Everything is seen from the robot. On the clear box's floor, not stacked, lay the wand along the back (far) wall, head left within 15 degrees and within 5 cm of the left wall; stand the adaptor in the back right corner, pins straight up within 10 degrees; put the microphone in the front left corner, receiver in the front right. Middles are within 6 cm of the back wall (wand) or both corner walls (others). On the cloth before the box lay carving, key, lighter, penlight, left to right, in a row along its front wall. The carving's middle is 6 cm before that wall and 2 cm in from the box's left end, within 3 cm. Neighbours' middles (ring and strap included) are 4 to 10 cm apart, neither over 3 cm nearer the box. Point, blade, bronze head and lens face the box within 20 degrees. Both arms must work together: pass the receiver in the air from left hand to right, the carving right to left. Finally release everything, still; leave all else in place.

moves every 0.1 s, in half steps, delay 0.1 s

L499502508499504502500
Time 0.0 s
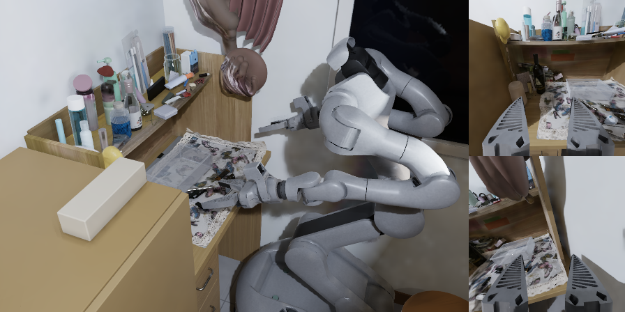C534 R532730642416541535548527584118e658674548 L479722521413535535539504592119e629670457

L496502516497508501500
L492504534494520504500
L488506549493528506500
L488510560493532506500
L485510565491534507500
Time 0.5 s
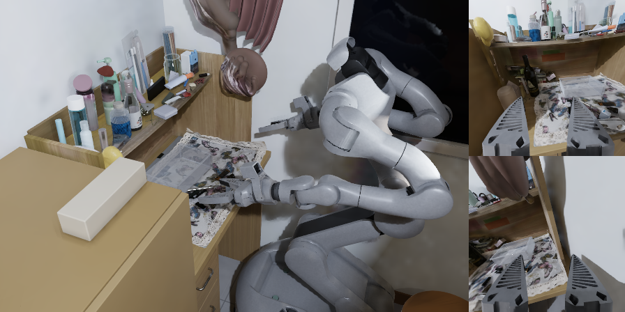C534 R532730642416541535548527584118e658674548 L477724528419535547553510584119e622675452

L484510569491536507500
L484510569491538507500
L483508567490538509500
L483508567490536509500
L483508567488536508500
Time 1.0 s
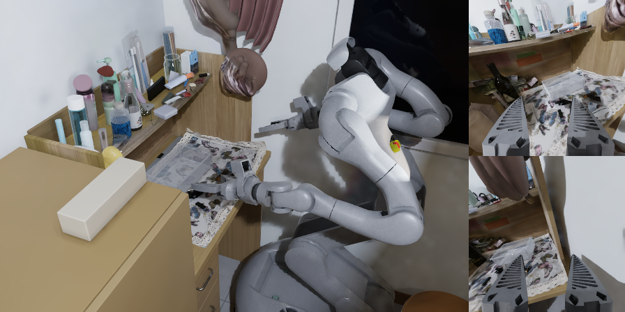C534 R532730642416541535548527584118e658674548 L474727545435535568576521562119e602687442

L482508564488536508500
L482508558484532506500
L485510557480528507500
L485510552474526506500
L481512544468524508500
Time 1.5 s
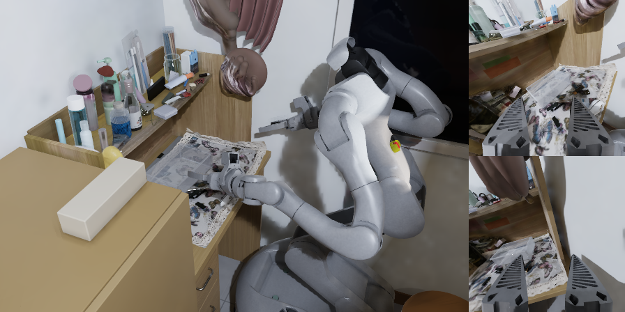C534 R532730642416541535548527584118e658674548 L472730561455544578589531534119e573692437

L480508542467522510500
L482504542467522510500
L478502541467522510500
L472500540469522511500
L465496537469520513500
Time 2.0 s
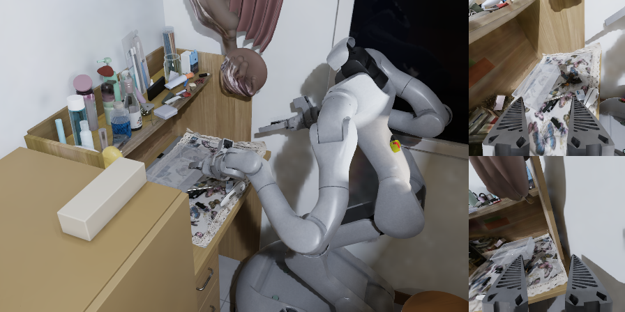C534 R532730642416541535548527584118e658674548 L472736573470564571592539504119e538687440

L460492538469520513500
L453484539470518515500
L450480542471518516500
L453476545472518514500
L453476550475520513500
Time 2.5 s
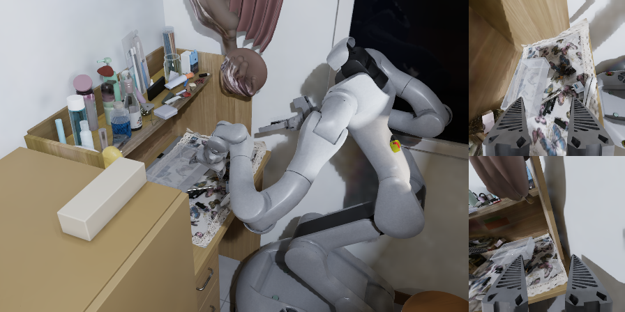C534 R532730642416541535548527584118e658674548 L471743582479581554587540473119e506676457

L456474553475520513500
L466482551476520511500
L472476540487512510500
L479482535488516508500e464438554
L490498528482522507500e464428559
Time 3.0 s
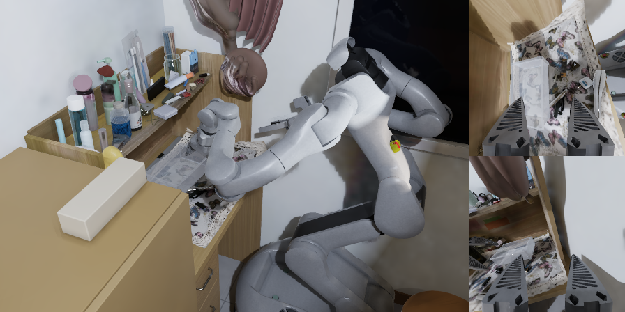C534 R532730642416541535548527584118e658674548 L466743591482590539579537451119e489664478

L478478526490514509500
L489482517491520507500
L501496509487530505500
L496492509488534508500e489440517
L495492507489536511500e491436516
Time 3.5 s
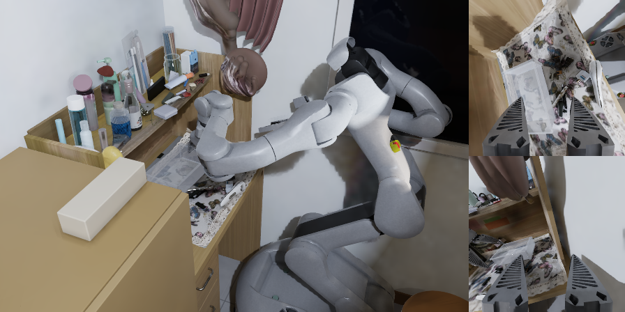C534 R532730642416541535548527584118e658674548 L466744595485594531564533431119e484653487

L490482509491536511500
L495486507490536509500
L498492504488536508500
L498494504488536508500e496448524
L498496504490536509500e498442530
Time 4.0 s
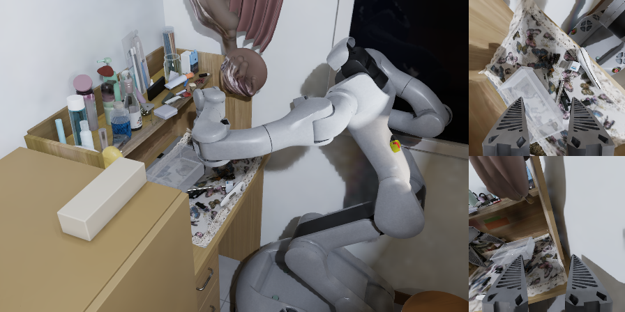C534 R532730642416541535548527584118e658674548 L466744595488596525536528411119e483642491

L493482510492536510500
L499486508490536509500
L502494505488536508500
L500498504487536510500e504454541
L500498504487536510500e507448544
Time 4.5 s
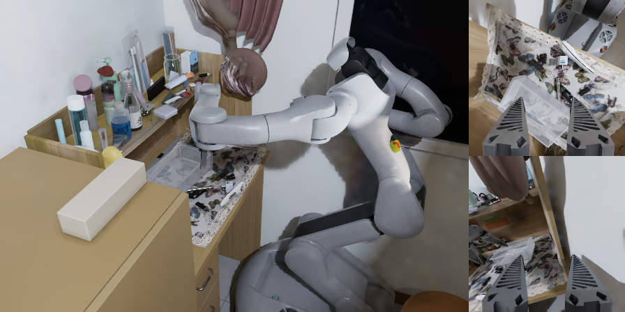C534 R532730642416541535548527584118e658674548 L467743595489598518504519402119e482633498

L497482512490538509500
L501490507491538507500
L501496503488536508500
L501498503487536510500e515460547
L501498503488534508500e517454548
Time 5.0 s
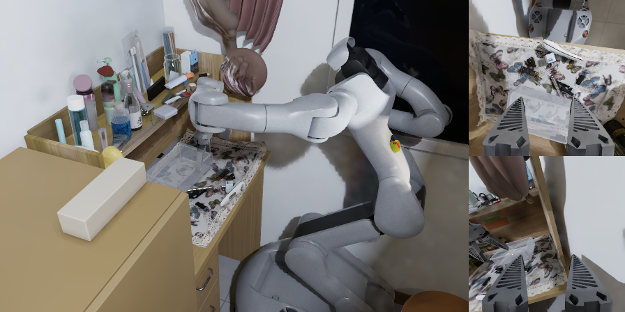C534 R532730642416541535548527584118e658674548 L468743595487598512471508405119e484625507

L498486510491532507500
L501492507494522504500
L500498504496514505500
L497500501498506504500e510480517
Le508480512
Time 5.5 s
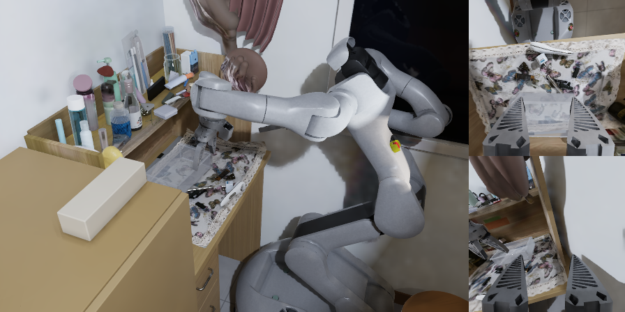C534 R532730642416541535548527584118e658674548 L469743596485599508453500412119e486620514

L500490506
L503496503
L503500503
hold
hold
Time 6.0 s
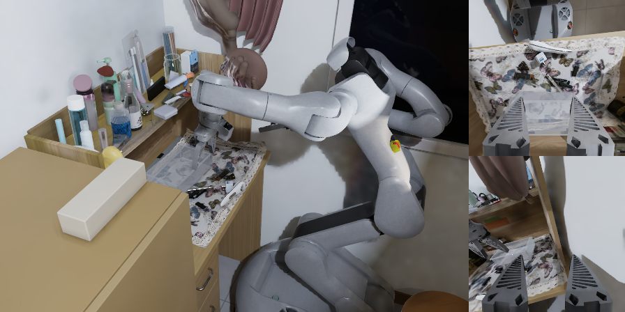C534 R532730642416541535548527584118e658674548 L468742596484598508452500412119e487617516

hold
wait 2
L503500499498506499500
L506502496498510499500
L513506490496520498487
L513506486496530500487e507486505
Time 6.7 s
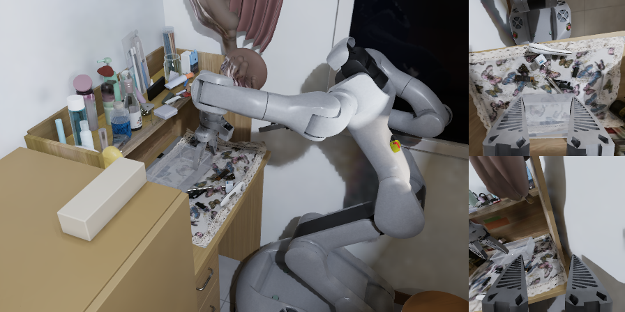C534 R532730642416541535548527584118e658674548 L470743596486599508448500415115e487617516

L514508482495536502482e507486505
L515504485495540502488
L523508481493542501482
L519510480493540501488
L521510481494540500482
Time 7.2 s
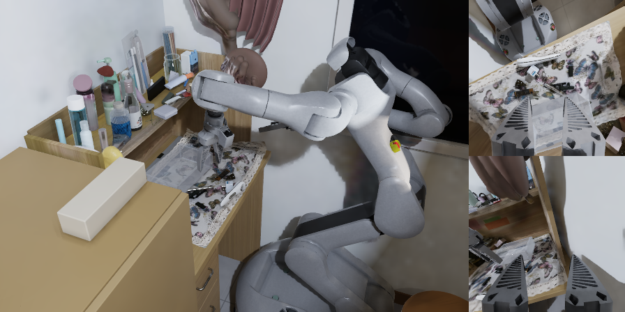C534 R532730642416541535548527584118e658674548 L475745592488599508424496436082e488616517

L524508480492540499488
L525510478491540501482
L521512481493540501488e494516498
L526514480494542500487e492520494
L526518474493540497493
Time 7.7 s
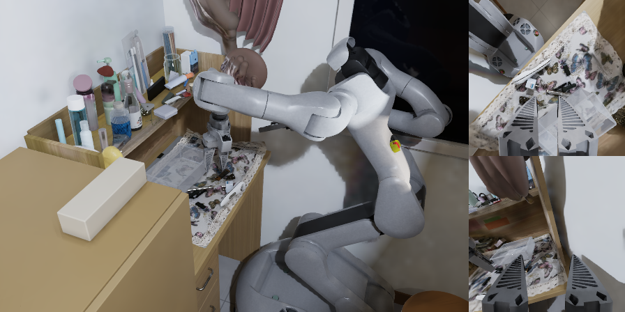C534 R532730642416541535548527584118e658674548 L480747588491599506406493466051e488617518

L525518476494540498495
L523518477494540498500
L523520475494540498500e498504499
L523520475494540498500e502496501
L521512481496540498500
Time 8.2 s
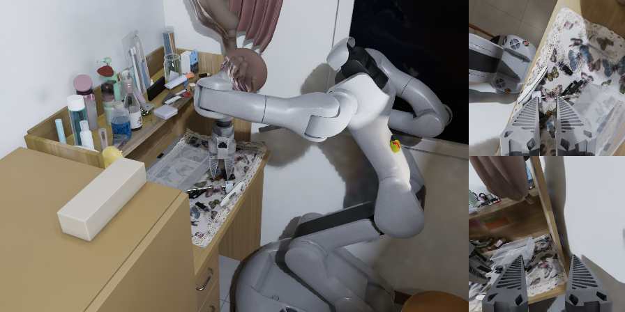C534 R532730642416541535548527584118e658674548 L486752583495600504400495502044e487621517

L520512483496540498500
L523518477494540498500e505484504
L523518477494538498500e512470512
L516506494499538502500
L512504497499534502500
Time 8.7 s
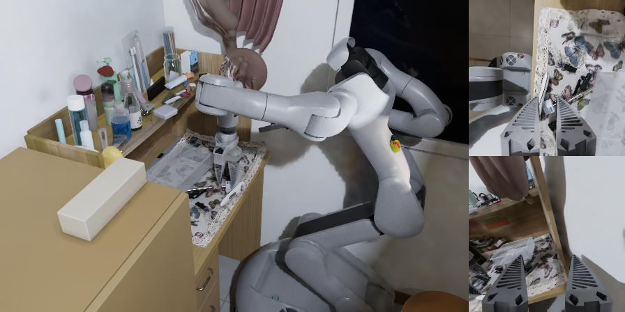C534 R532730642416541535548527584118e658674548 L492757577499600501407498536044e487618517

L511506494500526500500
L506504496500520500500
L503502497500516500500e512478512
L503502499500516500500e512478514
L501498503501516503500
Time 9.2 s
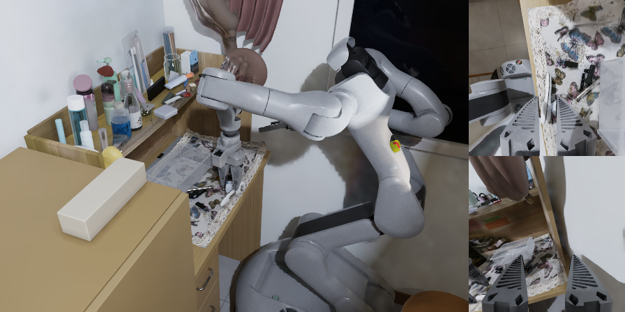C534 R532730642416541535548527584118e658674548 L495759575500600500416500554044e489615519

L502500501499512502500
L503502499500512500500
L500504500500512500500
L500500500501508503500
L497498503
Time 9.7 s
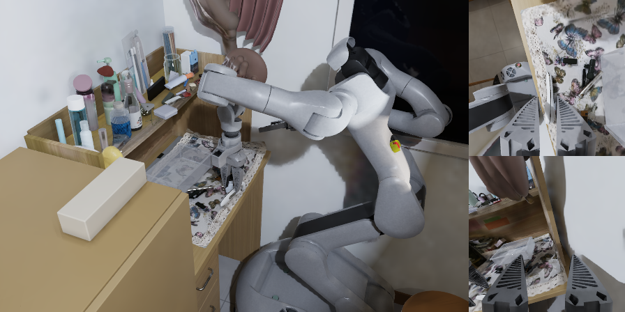C534 R532730642416541535548527584118e658674548 L497760574501600500421501562044e490613520

L495498502
L493498501
L493498501
L493498501
L495498502
L495498502
hold
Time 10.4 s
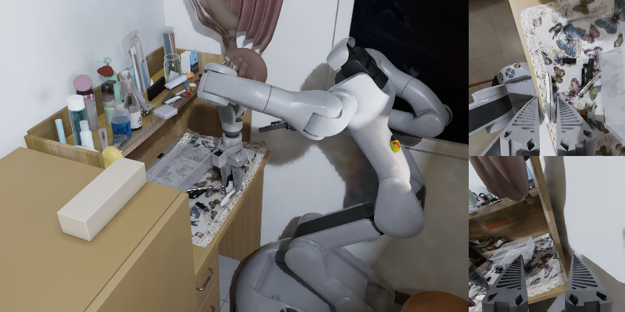C534 R532730642416541535548527584118e658674548 L497759575500600500422500562044e490613520

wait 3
L500506500
L500512500498498499500
L499526502499494497500
L500536500501492498500
L503540499500494500500
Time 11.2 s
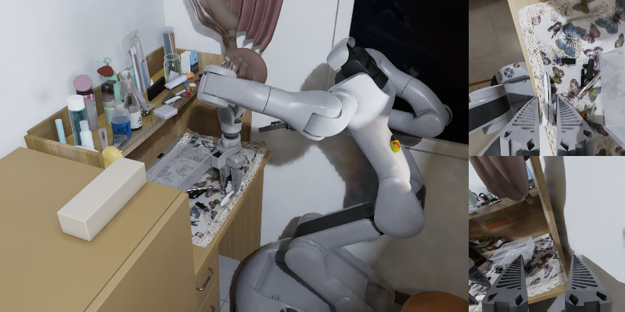C534 R532730642416541535548527584118e658674548 L495762575499600500421499561044e490615521

L506538496498494499500
L506532496
L506526496
L505516498
L504512500
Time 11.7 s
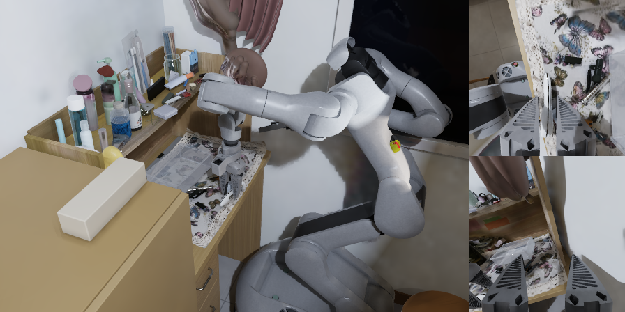C534 R532730642416541535548527584118e658674548 L495769575499600500419499559044e489621523

L502508501501500498495
L501504503501500498495
L502502501501500498490
L502502501500500500490
L502502501500500500490
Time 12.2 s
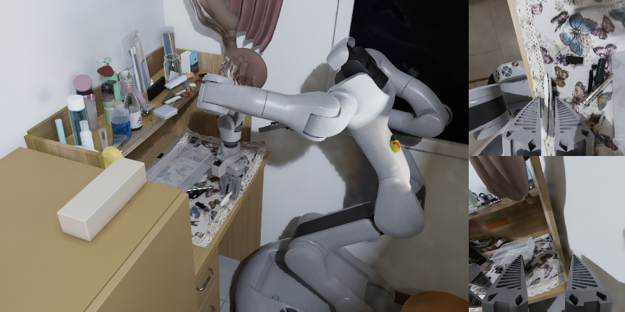C534 R532730642416541535548527584118e658674548 L495770575500600500419500559032e488621523

L502500501500500500490
L502500501500498500490
L502500501500498500490
L503502497499500497495
L503500499500500500495
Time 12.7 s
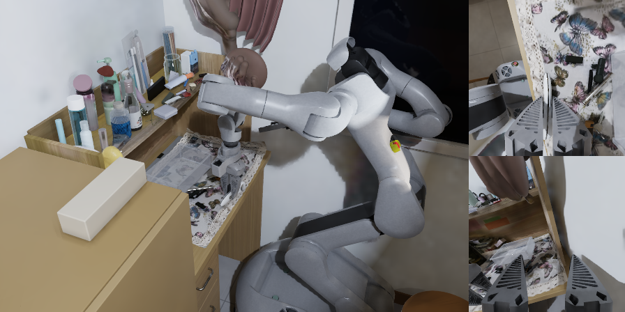C534 R532730642416541535548527584118e658674548 L495770575500600500419500559021e488621523

L502492501500500500495
L500484500500500500505
L500468500
L501456498
L501462498
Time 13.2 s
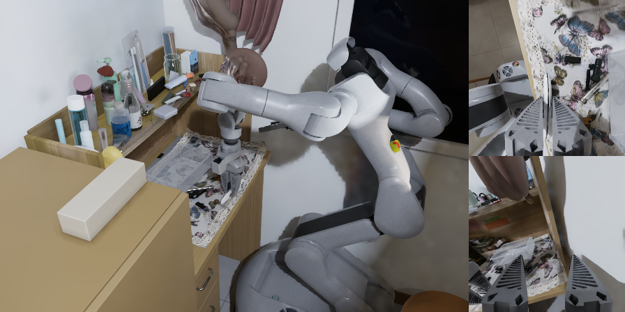C534 R532730642416541535548527584118e658674548 L496766575500600500419499559021e489619522

L499472497
L501486498
L501494498
L502496496
L501496498
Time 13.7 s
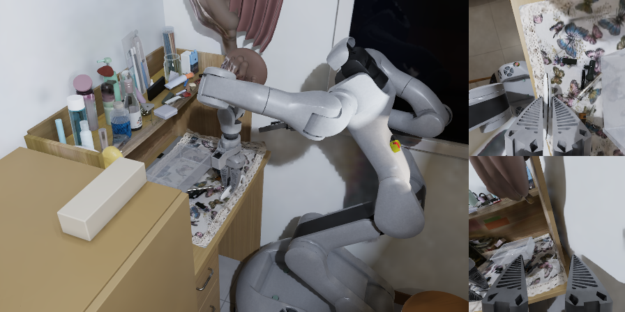C534 R532730642416541535548527584118e658674548 L495762575499600500419499559021e489615521

L503498499
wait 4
L500488500
L500476500
L495464502502492501500
L490456502502484501500
L480466507504476502500
L476478511506468502500
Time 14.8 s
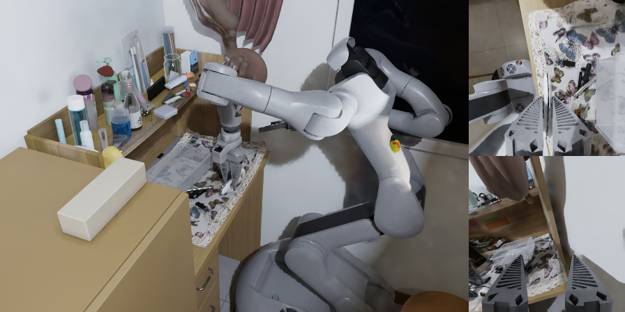C534 R532730642416541535548527584118e658674548 L495754576500600501415499552021e490612518

L474488511507462503500
L475494509507462503500
L475496509506462502500e501494498
L475496509506462502500e507486505
L467488521508464506500
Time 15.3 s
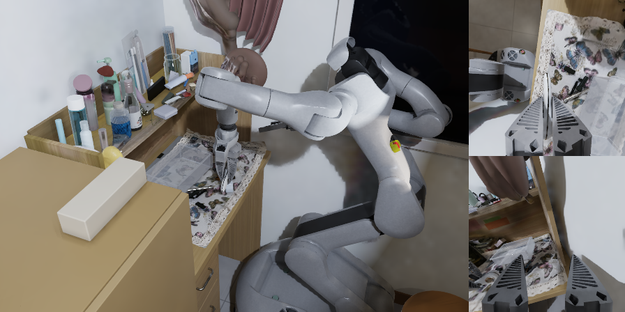C534 R532730642416541535548527584118e658674548 L491751578498600505402496521021e489612514

L468490519508462506500
L469492517507462503500
L469490517507462503500
L470490515507462505500
L470490515508462506500
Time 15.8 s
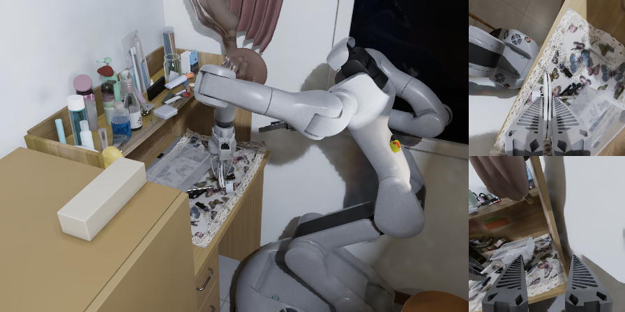C534 R532730642416541535548527584118e658674548 L485749582493599509401494487021e489611513

L469490517509462504500
L472490514507462503500
L470490514507460503500
L470490515507460505500e495510487
L471492512507462505500e493512486
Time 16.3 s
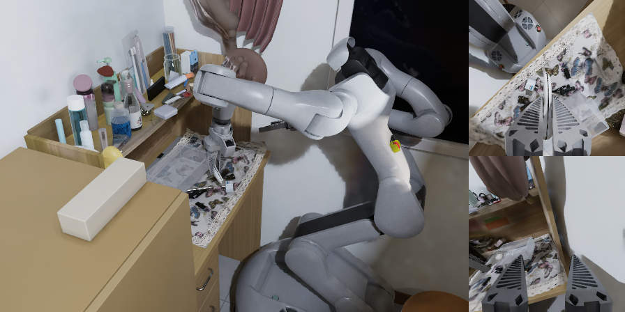C534 R532730642416541535548527584118e658674548 L479746585486598512412493453021e489610512

L478498510506462500500
L476496510506462500500
L474494511507462503500
L476494511507460503500
L478494510507460503500
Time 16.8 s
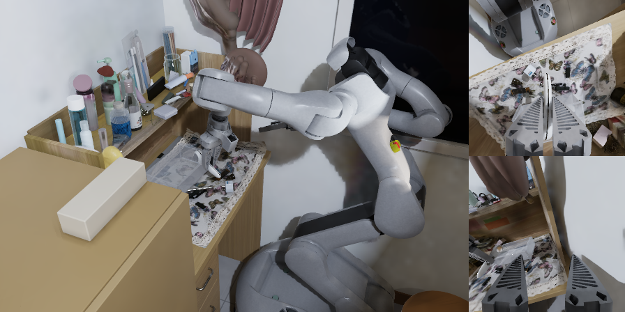C534 R532730642416541535548527584118e658674548 L473744588480597512433495426021e488612510

L478496510507462503500
L478496510508462501500
L478498510509462499500
L477502508511464500500
L477504508513464499500
